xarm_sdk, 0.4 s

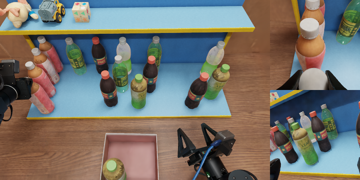R 235 -197 206, 95 31 0, 30 -90 -32, 93. L 433 377 211, 84 1 -54, 2 -100 2, 29. Camera 24 -21 741, 56 0 -83, -2 -100 -1
right.set_servo_cartesian([235.3, -196.9, 206.4, -90.3, -71.1, -71.4])
right.set_gripper_position(850)
left.set_servo_cartesian([432.9, 377.3, 210.9, 177.7, -57.5, 3.0])
left.set_gripper_position(260)

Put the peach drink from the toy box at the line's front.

right.set_servo_cartesian([235.3, -197.0, 206.6, -90.2, -71.1, -71.6])
left.set_servo_cartesian([436.8, 389.1, 212.1, 180.1, -59.9, 2.2])
left.set_gripper_position(0)
